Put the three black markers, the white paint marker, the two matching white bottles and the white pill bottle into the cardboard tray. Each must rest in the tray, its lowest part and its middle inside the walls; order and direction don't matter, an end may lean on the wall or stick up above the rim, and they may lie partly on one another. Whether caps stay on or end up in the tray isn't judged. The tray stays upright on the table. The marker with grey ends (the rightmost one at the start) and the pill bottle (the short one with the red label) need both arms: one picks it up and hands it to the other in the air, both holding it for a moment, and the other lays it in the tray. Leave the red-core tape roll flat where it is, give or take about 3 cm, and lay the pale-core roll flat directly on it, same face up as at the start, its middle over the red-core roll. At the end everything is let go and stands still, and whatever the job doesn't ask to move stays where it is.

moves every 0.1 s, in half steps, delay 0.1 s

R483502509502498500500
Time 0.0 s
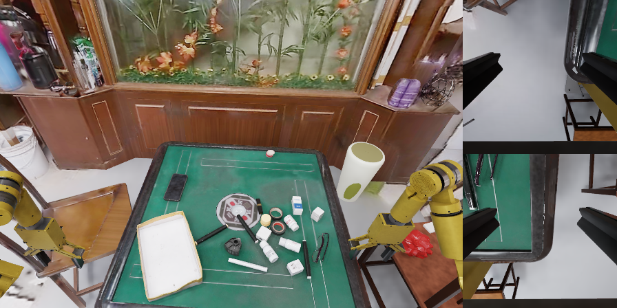C542 R618711355501600501600499495091e648659314 L376711348497600499600503494091e340664325

R465504516502498500500
R428506531508492503500
R399508545514488505500e459496523
R387510548516484505463e455496523
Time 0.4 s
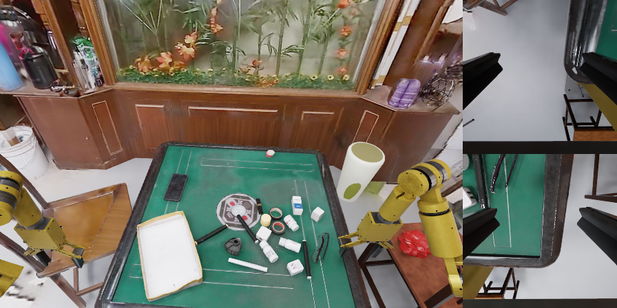C542 R607713360500600506600500499091e643661317 L376711349497600499600503494091e340664325

R389508552518480503463
R383510550520478505474
R383510548522478506493
R385512548522478506500
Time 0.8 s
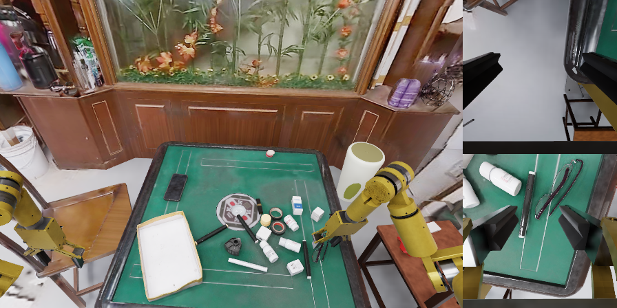C542 R584714372494598521599503514053e632662320 L376711349497600499600503494091e340664325

R385514548522476506500
R385514548522476506500
R387514546522478506500
R387518546520480505500
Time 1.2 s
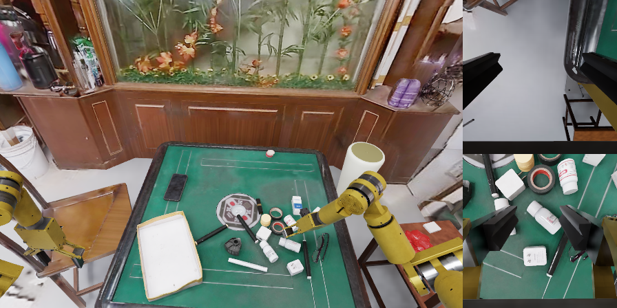C542 R559716384485591538595503532053e622667321 L376711349497600499600503494091e340664325

R385520546518480505500
R385518546516482505500
R389522546516484505500
R410526534510488503500
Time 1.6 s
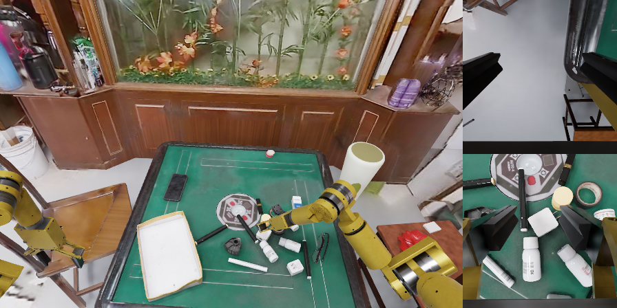C542 R536719396475584548589500545053e611671320 L376711348497600499600503494091e340664325

R432528525506494502500
R461528517
R482530505
R496520502
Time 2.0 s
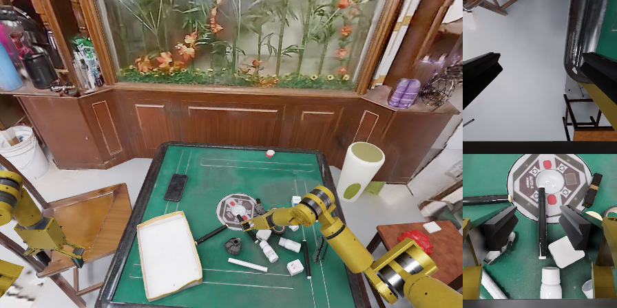C542 R524724401472581551587499549053e603673318 L376711348497600499600503494091e340664325

R500508498
hold
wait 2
R500522506
R501544516500504500500
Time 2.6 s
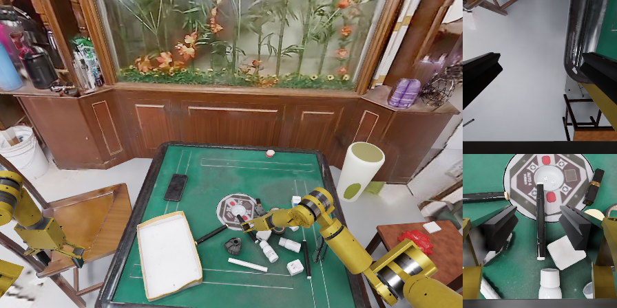C542 R524727402472582551587499549053e603673318 L376711348497600499600503494091e340664325

R499558514
R493560511
R494546506
R496530502
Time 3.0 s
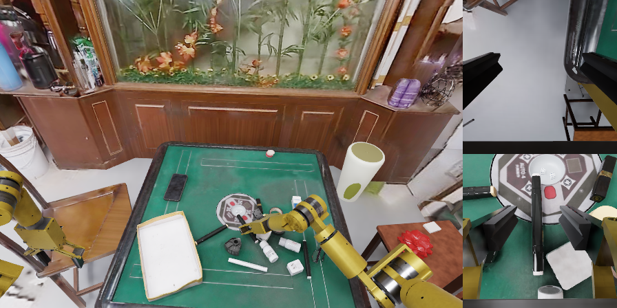C542 R523738406473581552588499547053e601676316 L376711348497600499600503494091e340664325

R498514502498500500460
R500504500500500500460
R500500500500500500460
R500500500500500500479
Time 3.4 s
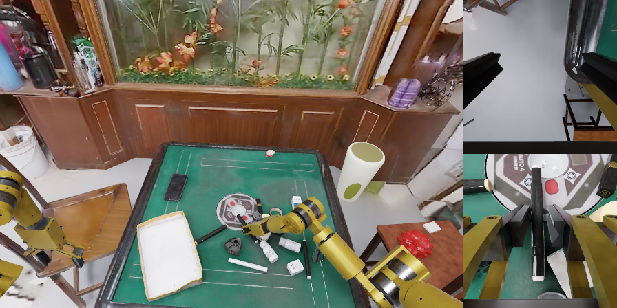C542 R523741406473582551588499547019e601677315 L376711348497600499600503494091e340664325

R500500500500500500486
R500500500500500500486
R493482492500500500486
R489466487
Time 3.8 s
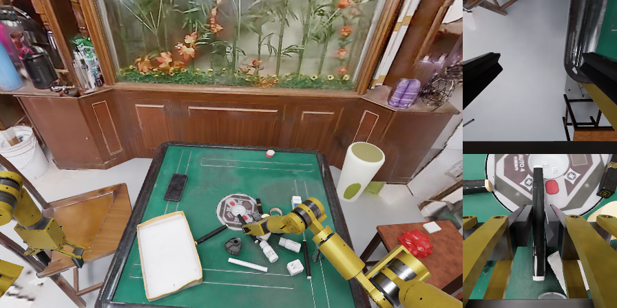C542 R523740405473582551588499547015e600676315 L376711348497600499600503494091e340664325

R466450476502494500490
R446438470506488500490
R419440463510478497490
R401446457510472497490
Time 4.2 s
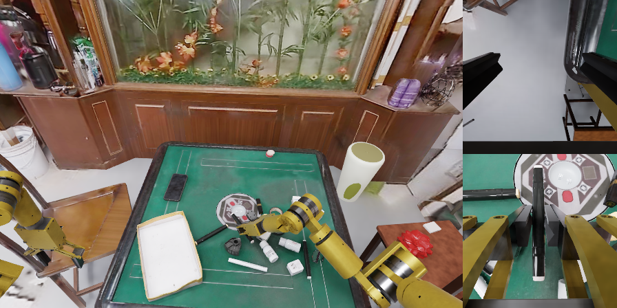C542 R515731399471581551585497553015e597674316 L376711348497600499600503494091e340664325

R389452453512466497490
R389458455514464497490
R391464457514464495490
R389468455514462495490
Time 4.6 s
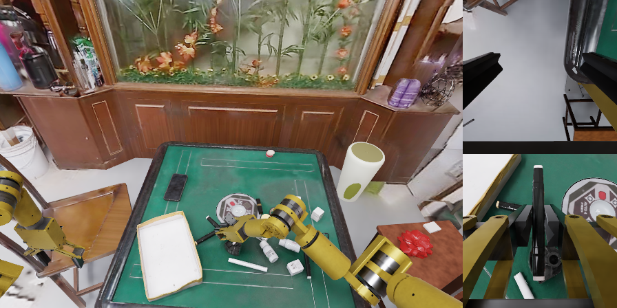C542 R493721390461578550569489572015e589671317 L376711348497600499600503494091e340664325

R389472455512462497490
R391478457512462495490
R389486457514462495490
R385490454514464497490
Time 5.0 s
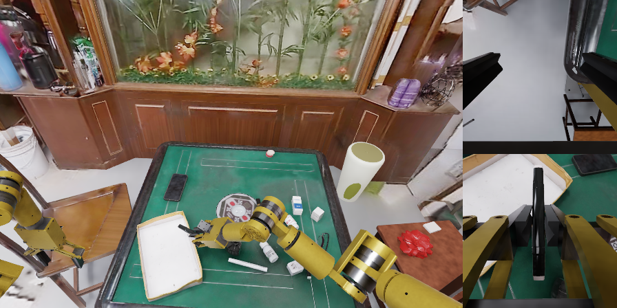C542 R469716381450574544544478587015e578666317 L376711348497600499600503494091e340664325

R397520457510470497490
R411544460508474497490
R444566472506480498490
R473584482504484498490
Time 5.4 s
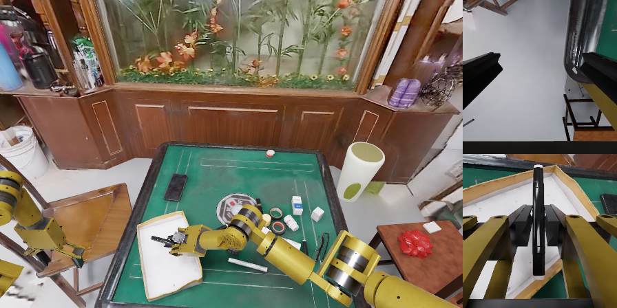C542 R449721374442572539524469592015e568663313 L376711348497600499600503494091e340664325

R491570493500492498490
R500554496
R498532496
R500520498
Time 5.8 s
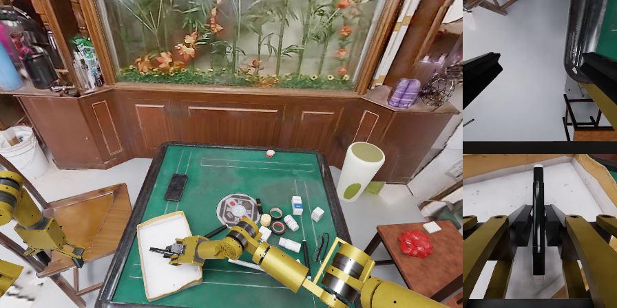C542 R447735373441572536519468593015e565666310 L376711348497600499600503494091e340664325

R502512498500500500514
R500504498500500500514
R500502500500500500512
hold
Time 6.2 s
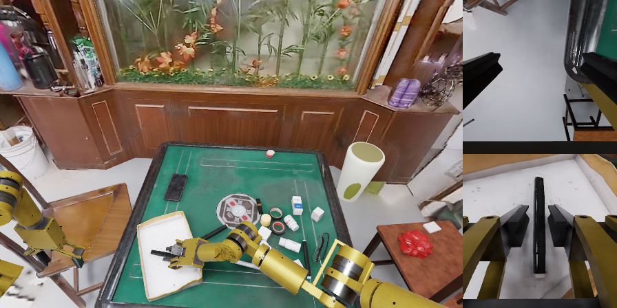C542 R447737373441572536519469593026e565666309 L376711348497600499600503494091e340664325

hold
hold
hold
hold
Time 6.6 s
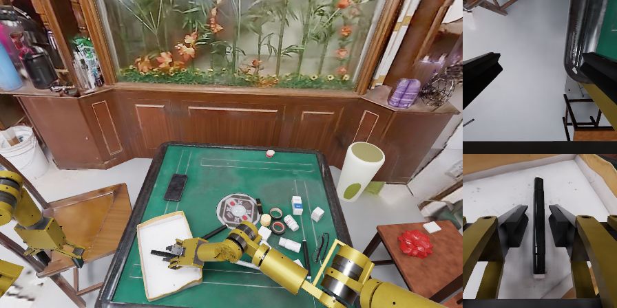C542 R447737373441572536519469593027e565667309 L376711348497600499600503494091e340664325

hold
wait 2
R510482497
R520464493
R552448494498508500500
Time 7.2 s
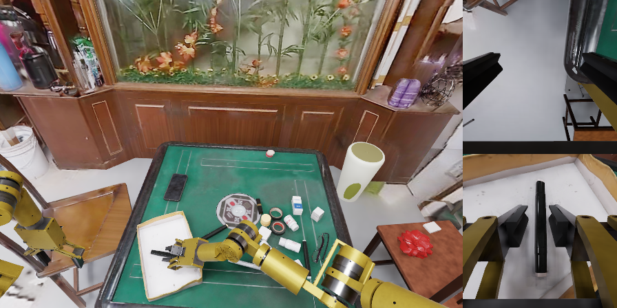C542 R447734371441572536519469593027e567667310 L376711348497600499600503494091e340664325

R580438495496514500500
R604444497494520500530
R618456502492528503530
R627472505490532501519
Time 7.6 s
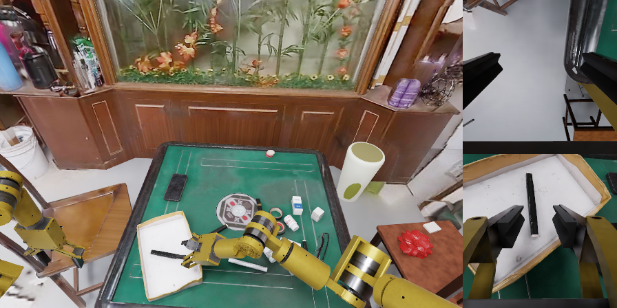C542 R465722369445574539531475592045e580670314 L376711348497600499600503494091e340664325

R627482507488534501500
R627486507486536501500
R627492507486536501500
R625498508486536501500
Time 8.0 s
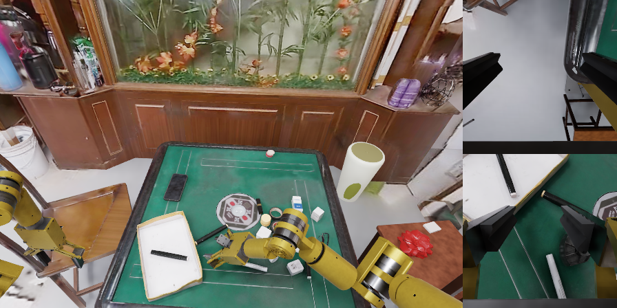C542 R492719370456578544555485582056e594673316 L376711348497600499600503494091e340664325

R627502507486538501500
R625506510486536501500
R627510509486534501500
R627516511488532501500
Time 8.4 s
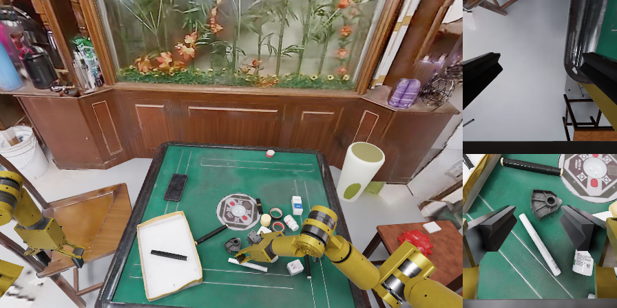C542 R519719371467583545576494565056e607675316 L376711348497600499600503494091e340664325

R625522512490528501500
R603528511492522501500e578492493
R581532513494516498500e566490492
R547532511498508498500
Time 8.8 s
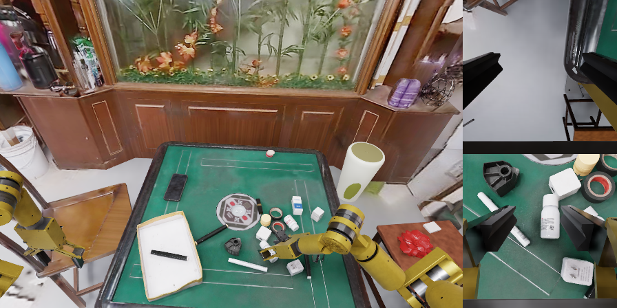C542 R541724373475586544586500550056e621675314 L376711348497600499600503494091e340664325

R513532509
R502522502
R500508498
hold
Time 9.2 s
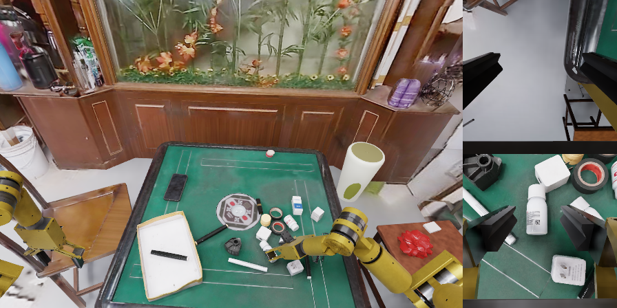C542 R545729374476586545588500548056e625676312 L376711348497600499600503494091e340664325

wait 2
R494518502500502498507
R488536505500506498507
R488542499498504500505
R492546497498502502500
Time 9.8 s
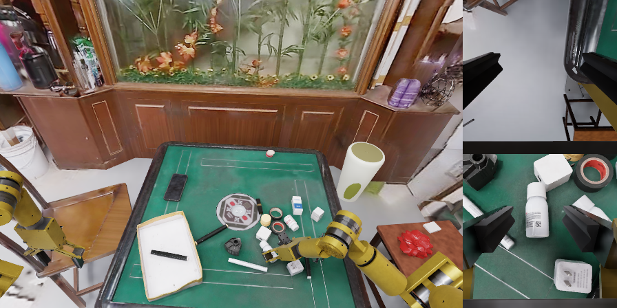C542 R544733376478586546589499546062e624678311 L376711348497600499600503494091e340664325

R498536498
R502526496
R502512498500500498460e506494504
R502506498500500498460e505490508
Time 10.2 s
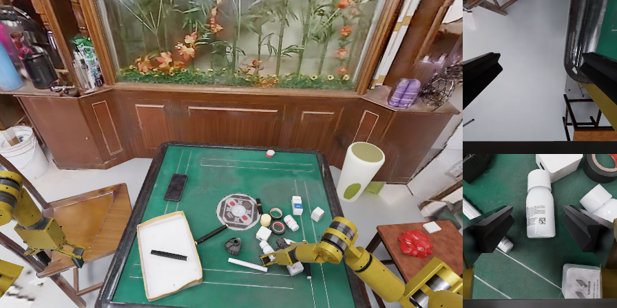C542 R543740375478586545589500545056e624681308 L376711348497600499600503494091e340664325

R500500502500500500460
R500498502500500500465
R500500502500500500465
R500500502500500500465
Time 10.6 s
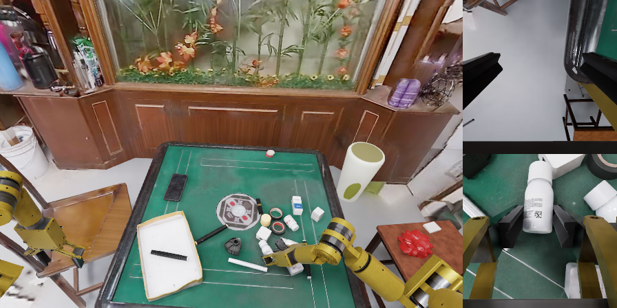C542 R543740375478587545589499545036e624680309 L376711348497600499600503494091e340664325

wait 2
R491480491
R483462483
R436444476500498506490
R396434469501494510490
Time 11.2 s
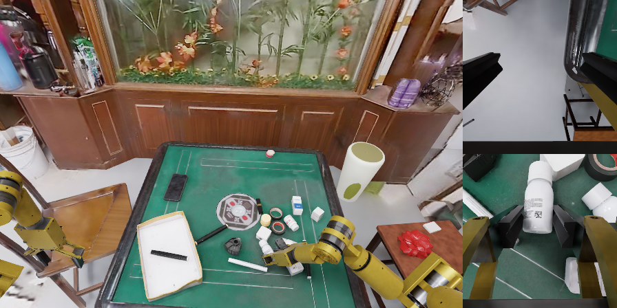C542 R541736372478587544590499545036e620679311 L376711348497600499600503494091e340664325

R371440467501490512490
R362448469501488516490
R357458468501488518490e424492505
R356466470501488518490
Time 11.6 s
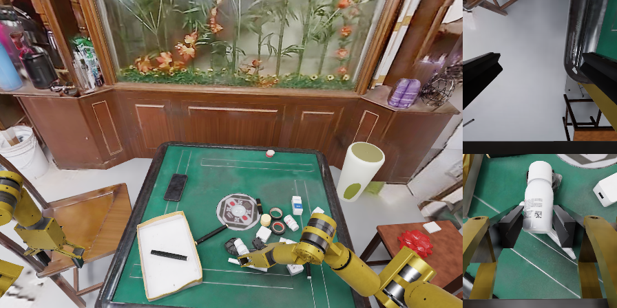C542 R515725366467584543586508550036e604678314 L376711348497600499600503494091e340664325

R358474472499486518490
R358482472499486518490
R360494477499486518490
R356500476499486518490
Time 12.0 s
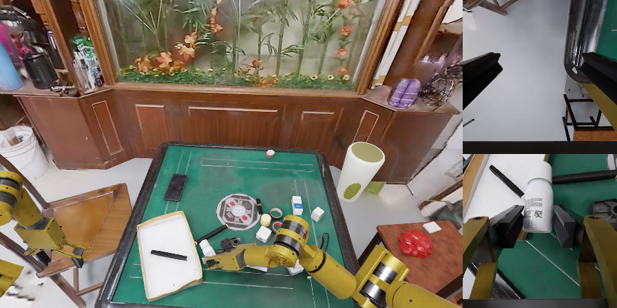C542 R484719362452578540579519558036e589677312 L376711348497600499600503494091e340664325

R362520479499488516490
R362532481497488514490
R383550488497492510490
R401562495499496508490
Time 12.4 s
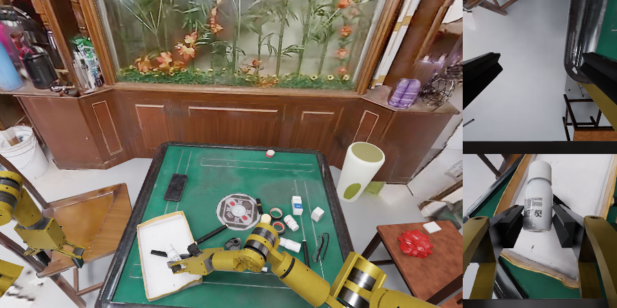C542 R456724360440572536571527565036e575677306 L376711348497600499600503494091e340664325

R434558496
R462548499
R480532499
R490520499e494490506
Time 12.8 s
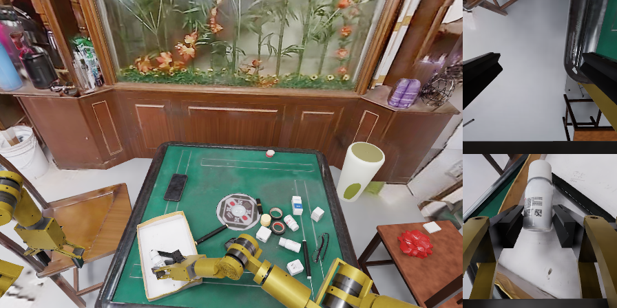C542 R443735360438570534569530566036e566676302 L376711348497600499600503494091e340664325

R496510500500498500514e501490512
R500502502500498500512
R500502502500500500511
hold
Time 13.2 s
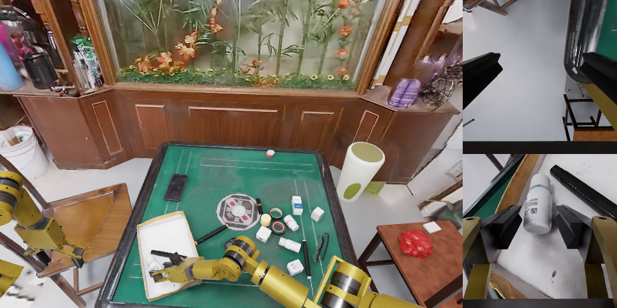C542 R442737359437570533569531566045e566675302 L376711348497600499600503494091e340664325

hold
hold
hold
R510482497
R520466495
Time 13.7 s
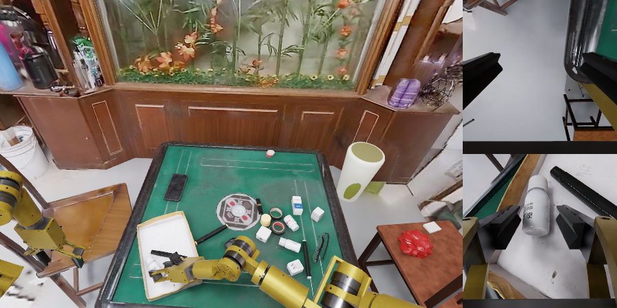C542 R442736359437570533569531566046e567675303 L376711348497600499600503494091e340664325

R552444500502498498500
R582430502504496496500
R605434515506494496517
R624454522506492494517
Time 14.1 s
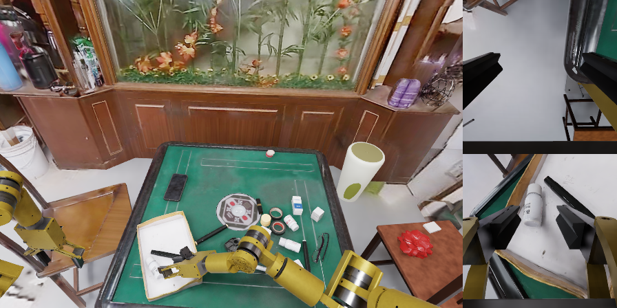C542 R454724358437571532567529568049e577676308 L376711348497600499600503494091e340664325

R630466527508490493511
R635478535507490491500
R637488535507490489500
R637490537507490489500
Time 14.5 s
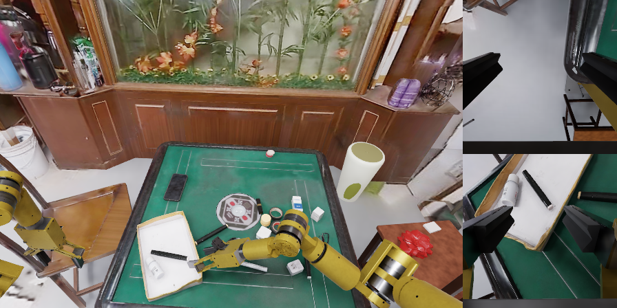C542 R480717361438573529562523575062e600674316 L376711348497600499600503494091e340664325

R641500539507492487500
R639502537507490489500
R637504537507490489500
R641508539507490487500
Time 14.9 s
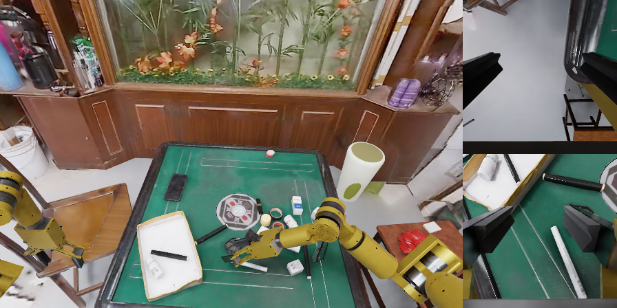C542 R508717366441576527556514582062e622669318 L376711348497600499600503494091e340664325

R639512539505490488500
R639514537505492490500
R639518539505492490500
R641522537503492490500
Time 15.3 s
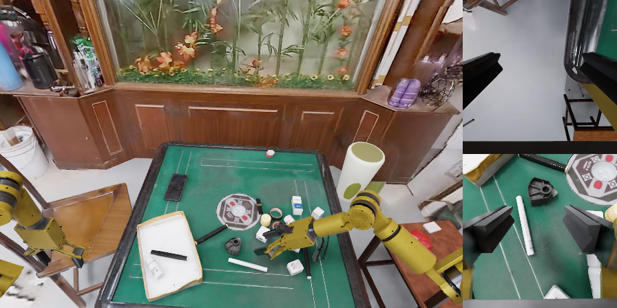C542 R534717373444579525547505588062e642663314 L376711348497600499600503494091e340664325

R633524537503496492500e566488461
R629528535504496494500e556492462
R600532525502498496500
R580536521500500496500
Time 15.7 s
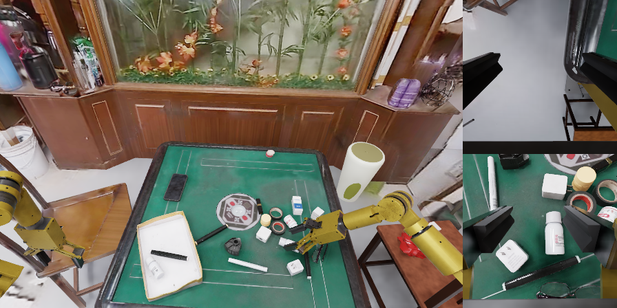C542 R560722380447581525542500591062e655660308 L376711348497600499600503494091e340664325

R539534513
R509534507
R496518500
R498506498
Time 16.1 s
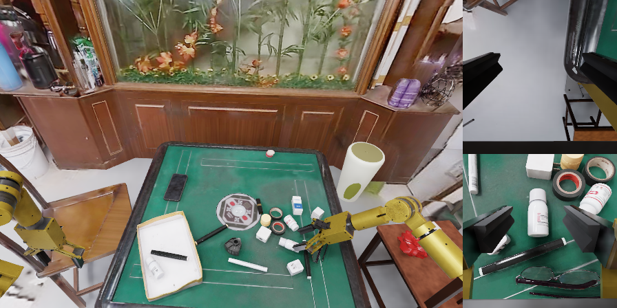C542 R567728383447581525542499591062e657661305 L376711348497600499600503494091e340664325

hold
hold
R494520500497500492500
R490540501495498486500
R482542503495498490500
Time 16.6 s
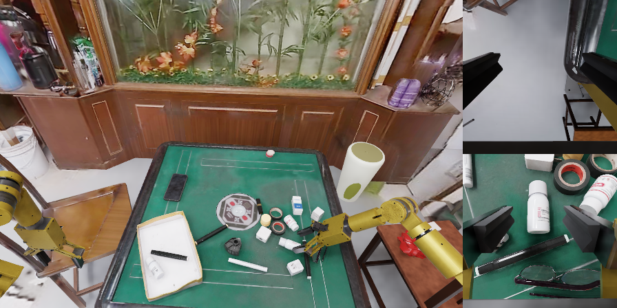C542 R567732383451584524542499591062e655662306 L376711348497600499600503494091e340664325

R480542505496500494500
R484532501
R488522501
R496512500500500500460
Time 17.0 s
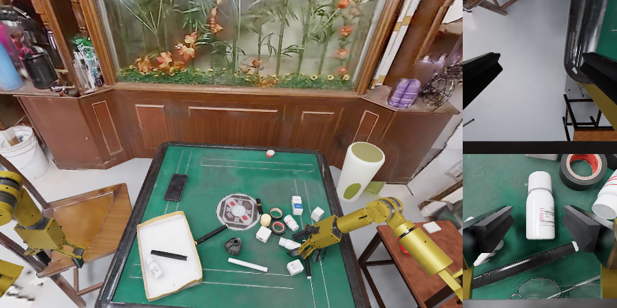C542 R564740384454586521541499591062e649664309 L376711348497600499600503494091e340664325

R498504500500500500460
R500500500500500500460
R500500498500500500467
R500502500500500500467
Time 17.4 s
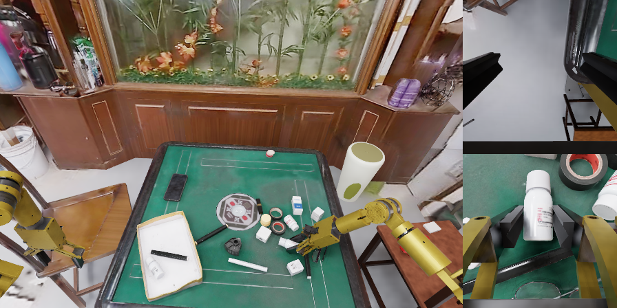C542 R564740384454586521542499591035e648665309 L376711348497600499600503494091e340664325

R500502500500500500467
hold
R490482499
R480464495
R441448488502496500490
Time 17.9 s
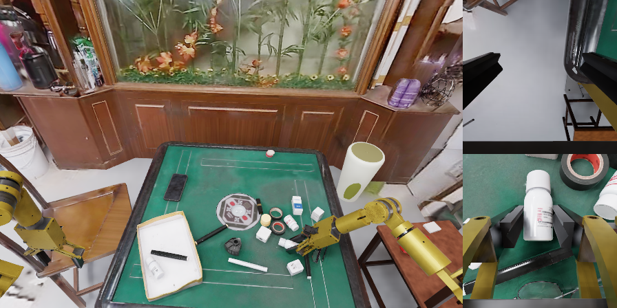C542 R563739383455587521542500591035e647664310 L376711348497600499600503494091e340664325

R405436484504494500490
R379438482506492500490
R366444479508490499490
R362450473506488502490
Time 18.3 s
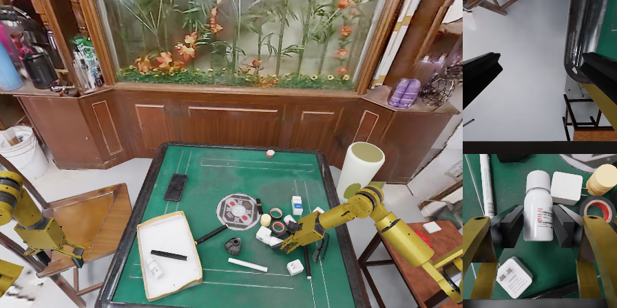C542 R544728379455587522539497592035e637663317 L376711348497600499600503494091e340664325

R360456473506488502490
R360464473508488499490
R358468470508486499490
R355474468506486500490e376498510
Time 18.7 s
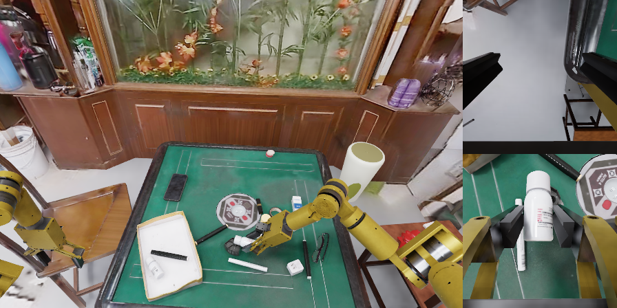C542 R516720374454586522532492595035e617662324 L376711348497600499600503494091e340664325

R353478468506488500490e372494503
R353490464506488500490
R355496466506488500490
R359512463504488500490
